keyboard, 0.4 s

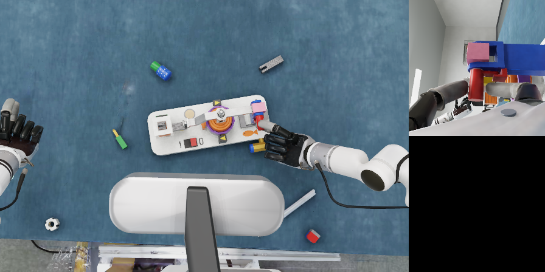R 131 991 182, -77 -5 64, -3 100 4, 20, tips -1 95 122, -16 114 150, -14 79 81, -30 80 71, -46 83 61. L -415 902 212, -19 -4 98, -18 98 1, 23, tips -1 92 122, 21 115 146, 18 80 82, 34 81 71, 54 79 71. Camera 1120, 0 99 15, 100 0 0

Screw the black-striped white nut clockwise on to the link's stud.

R> d22 r1 w16 z6 L> d5 f15 s25 k5 e1 j5 z27 thumb 2 -6 8 index -1 11 3
